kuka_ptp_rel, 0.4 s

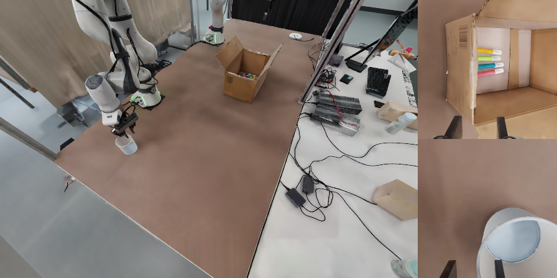R joints -40 -8 -26 -158 -8 150 -51, 170 -880 102, -1 0 -100, -13 -99 0, 38. L joints 11 -2 -31 -112 -33 118 -7, 525 222 385, 1 -53 -85, 2 -85 53, 34. Camera 846 -1152 849, -29 50 -82, 87 49 -1

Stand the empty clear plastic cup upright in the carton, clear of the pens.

R: PTP_REL {A1 0.19, A2 1.73, A3 0.00, A4 -0.19, A5 1.42, A6 1.81, A7 -1.07}
L: GRIP(34.7)
